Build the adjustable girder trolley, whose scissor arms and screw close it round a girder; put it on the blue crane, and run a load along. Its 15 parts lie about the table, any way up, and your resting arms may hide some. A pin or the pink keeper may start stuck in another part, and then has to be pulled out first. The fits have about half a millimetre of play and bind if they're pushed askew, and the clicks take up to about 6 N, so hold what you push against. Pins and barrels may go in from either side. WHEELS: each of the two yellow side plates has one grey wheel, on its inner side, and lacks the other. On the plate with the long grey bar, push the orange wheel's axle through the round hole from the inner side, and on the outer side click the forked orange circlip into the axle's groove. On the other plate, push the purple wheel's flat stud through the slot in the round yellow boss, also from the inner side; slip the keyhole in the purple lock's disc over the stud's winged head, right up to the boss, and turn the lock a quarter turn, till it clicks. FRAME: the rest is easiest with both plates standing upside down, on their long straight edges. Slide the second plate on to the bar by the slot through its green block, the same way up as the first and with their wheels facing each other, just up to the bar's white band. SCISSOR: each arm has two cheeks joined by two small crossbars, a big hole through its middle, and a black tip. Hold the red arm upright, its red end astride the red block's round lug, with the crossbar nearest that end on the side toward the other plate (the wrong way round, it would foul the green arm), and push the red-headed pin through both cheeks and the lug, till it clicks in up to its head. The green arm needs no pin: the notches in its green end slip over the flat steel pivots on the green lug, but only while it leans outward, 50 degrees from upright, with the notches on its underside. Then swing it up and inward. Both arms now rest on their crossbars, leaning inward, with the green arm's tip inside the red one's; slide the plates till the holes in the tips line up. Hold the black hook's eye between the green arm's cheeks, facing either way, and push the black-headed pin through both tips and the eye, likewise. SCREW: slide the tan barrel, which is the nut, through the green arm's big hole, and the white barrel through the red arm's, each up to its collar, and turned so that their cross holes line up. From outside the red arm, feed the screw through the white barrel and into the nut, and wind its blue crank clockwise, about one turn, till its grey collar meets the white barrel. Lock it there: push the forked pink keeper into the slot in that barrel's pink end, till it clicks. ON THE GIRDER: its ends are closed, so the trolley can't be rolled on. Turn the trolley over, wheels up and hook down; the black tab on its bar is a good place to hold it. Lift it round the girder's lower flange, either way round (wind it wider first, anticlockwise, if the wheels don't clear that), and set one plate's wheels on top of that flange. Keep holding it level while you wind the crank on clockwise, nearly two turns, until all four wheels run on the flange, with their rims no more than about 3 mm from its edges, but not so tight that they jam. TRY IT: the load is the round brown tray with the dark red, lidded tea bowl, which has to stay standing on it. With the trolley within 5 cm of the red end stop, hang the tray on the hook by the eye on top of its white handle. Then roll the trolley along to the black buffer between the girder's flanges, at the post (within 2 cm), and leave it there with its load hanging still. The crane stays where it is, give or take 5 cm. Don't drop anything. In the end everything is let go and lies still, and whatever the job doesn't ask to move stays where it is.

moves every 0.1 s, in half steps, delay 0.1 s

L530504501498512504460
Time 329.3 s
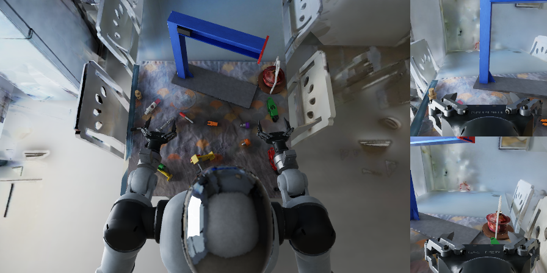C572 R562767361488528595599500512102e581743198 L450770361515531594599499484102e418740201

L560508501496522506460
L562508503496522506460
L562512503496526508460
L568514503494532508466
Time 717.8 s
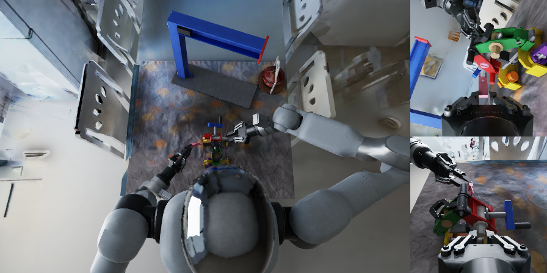C572 R513781339431573498501503600017e634692293 L481781334560511579517595474018e410730195

L507498524525510513490
L505502516518508509490
L508504510512508505490
L510504510510508506490e511518514
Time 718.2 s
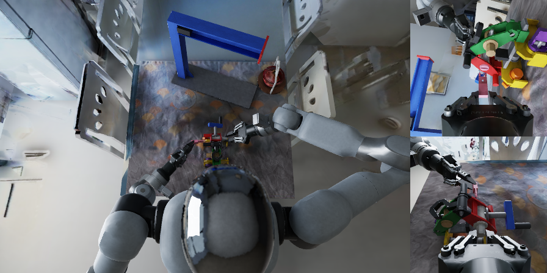C572 R513781339431573498501503600017e634692293 L482780337565504576508599488018e411735200

L509502512510506506490e515520513
L505500514510504506490
L507502514512506507490
L506502508506504504490
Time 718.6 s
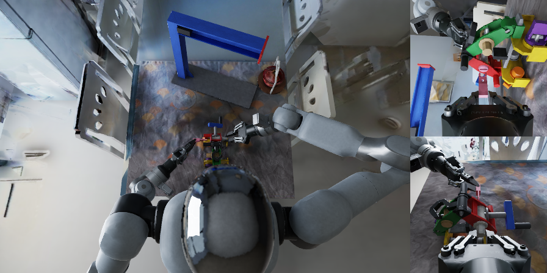C572 R513781339431573498501503600017e634692293 L485780339569501573503600496018e412739203

L502504502
hold
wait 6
L506502500
L512504499502500496490
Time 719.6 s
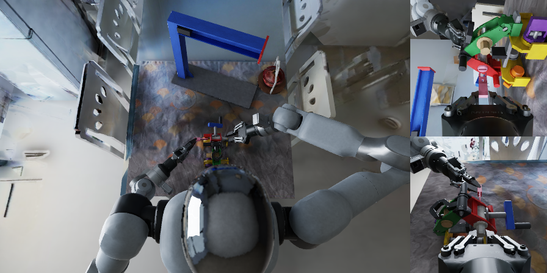C572 R513781339431573498501503600017e634692293 L485780340570500572502600498018e412740205

L510502500
L504502500
Le518504493
L502498502e520506493
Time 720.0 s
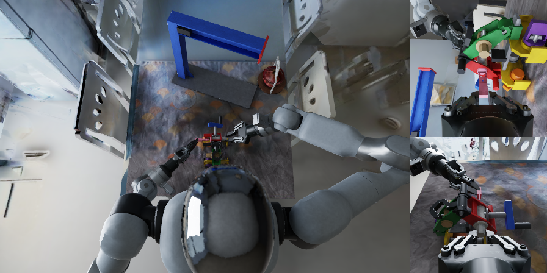C572 R513781339431573498501503600017e634692293 L487781340570499572504600498018e412741205

L500498504
hold
L502498502
L504498502
L506498502
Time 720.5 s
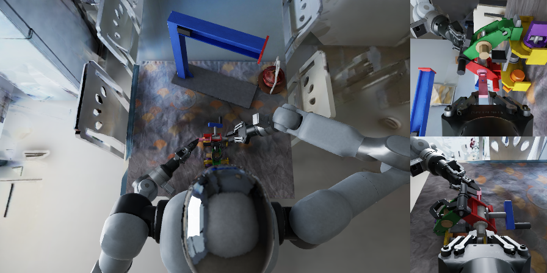C572 R513781339432573498501503600017e634692293 L487781340570499572504600498018e415742205

L508498502
L510498500
L508498500
L508498500
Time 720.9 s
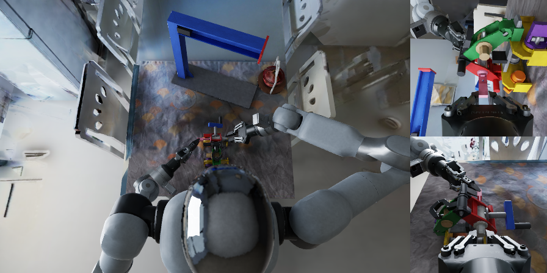C572 R513781339432573498501503600017e634692293 L488780340569499572504600498018e416742205

L510500500
L508500500
L504500500
hold
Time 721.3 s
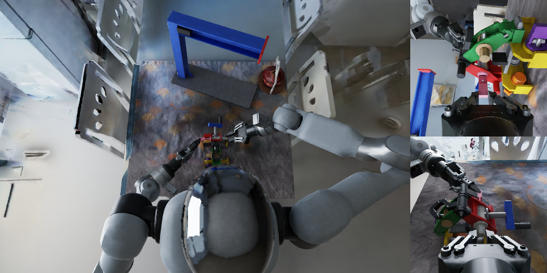C572 R513781339432573498501503600017e634692293 L489780340569499572504600498018e416742205

hold
R498500500 L508498500
L516498499
L520498499
L518498499
L512500499
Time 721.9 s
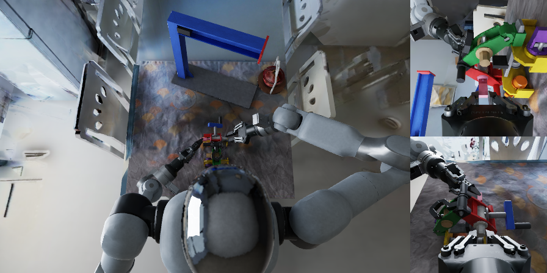C572 R513781339432573498501503600017e634692293 L492780340569499572503600498018e418743205

R498500498 L512500499
L514498499498500502490
L512498497
L510498498
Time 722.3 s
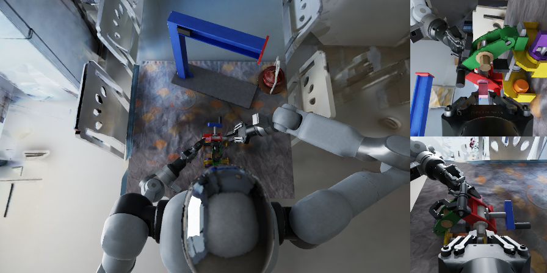C572 R513781339432573499501502600017e634692293 L495780340569500572503600498018e419743205

L510500498
L508500498
L506500498e512502497
L506500498e512502497
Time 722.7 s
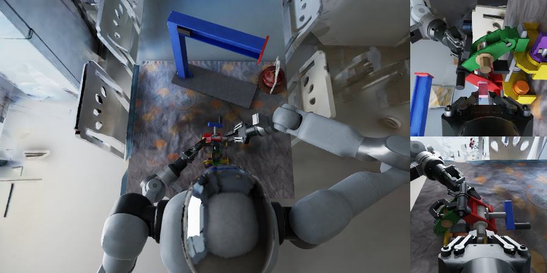C572 R513781339432573499501502600017e634692293 L495780340569500572502600498018e419743204

L506500496
R498498496 L506500496
R498498496 L506498496
R498498496 L506498496
R498498496 L506500496
R498498496 L506500496
R498498498 L504498496
R498498498 L504498496
R498498498 L504500496
R498498498 L504500496
R498498498 L502500498
L500500500
hold
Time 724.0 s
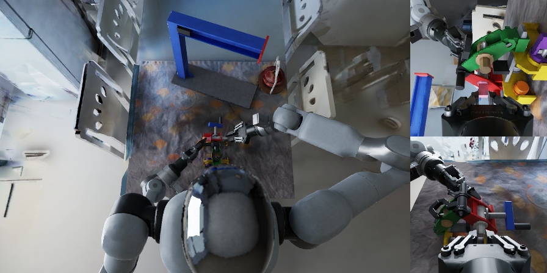C572 R513781339432573499501503600017e634692292 L496780340569500572502600498018e421744204

hold
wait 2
R498500498500500500517 L500500500500500500518
R498500498500500500517 L500500500500498500518
R500502500500500498514 L500500500500498500515
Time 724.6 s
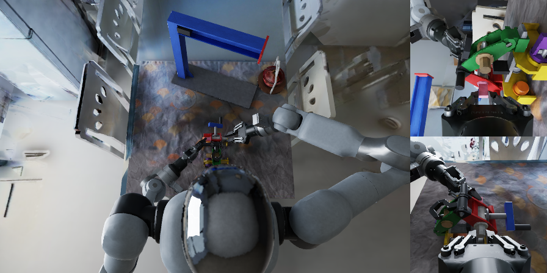C572 R512781338431573498500503600023e634692293 L496780340569500572502600498025e421744204

R510508510500502496505 L500500500500500500505
R510508510
R511508512
R513508511
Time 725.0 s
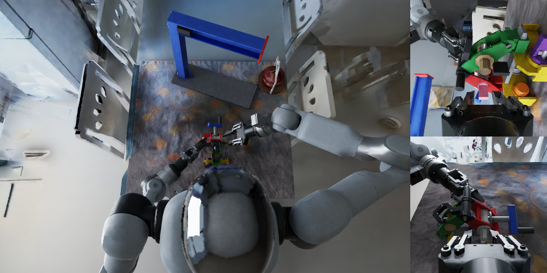C572 R511780338431572497499503600032e633692293 L496780340569500572503600498034e421743204

R523496511 L486500491
R533488511 L477500481
R535486512 L475502479
R531492513 L479498483
R527494511 L483498487
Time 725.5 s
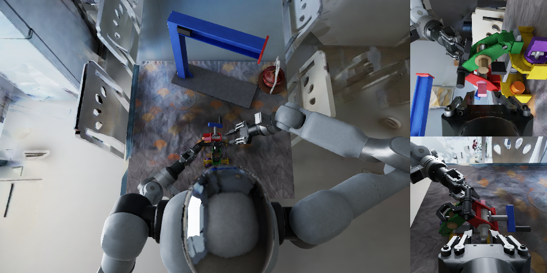C572 R514777338431572497499503600032e635690291 L493781337570500572502600497034e419741202

R525496511 L485498489
R523496511 L486498491
R523496511 L486498491
R523496511 L486498491
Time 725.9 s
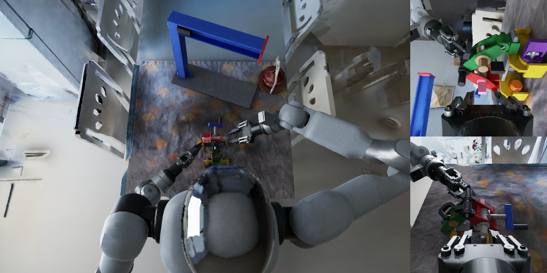C572 R517774338431573497499503600033e636688288 L490781334570500572502600497034e417739200

R521500511 L490498492
R517504511 L494498496
R512506509 L496496500
R512506509 L496498500
